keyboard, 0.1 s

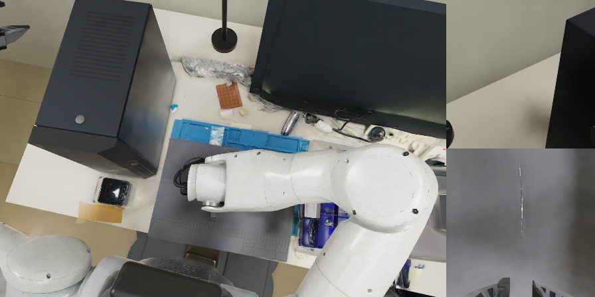R -17 843 75, -2 100 0, 6 1 100, 12. L -452 540 420, 58 57 59, 71 1 -70, 80. Camera 910, 0 97 24, 100 0 0

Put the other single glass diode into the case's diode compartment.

R> a2 f1
